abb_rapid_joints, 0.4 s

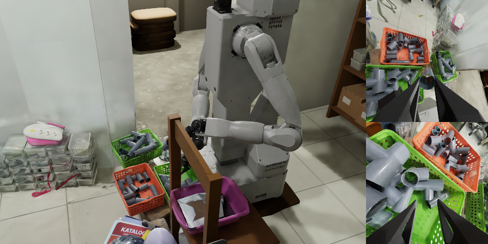R joints -8 -14 71 79 -28 -34 -44, 371 118 104, 66 11 -75, 54 -75 37, 44. L joints -17 37 -27 -120 73 20 -32, 408 110 311, 66 -37 -65, 1 -86 50, 30. Torso joints -533. Base. Camera 790 1456 1411, -27 -78 -56, -95 32 0
T_ROB_R: MoveAbsJ [-8.2,-13.5,70.8,78.9,-27.9,-34.1,-43.7], vmax, fine, tool0;
T_ROB_R: g_MoveTo 44.5;
T_ROB_L: MoveAbsJ [-17.3,37.0,-27.2,-119.9,72.9,19.9,-32.2], vmax, fine, tool0;
T_ROB_L: g_MoveTo 29.6;
Set_torso [-533.3];
Set_base [0.0,0.0,0.0];

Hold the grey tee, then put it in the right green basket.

T_ROB_R: MoveAbsJ [-9.4,-14.7,71.7,77.1,-27.5,-29.1,-37.6], vmax, fine, tool0;
T_ROB_R: g_MoveTo 44.4;
T_ROB_L: g_MoveTo 0.0;
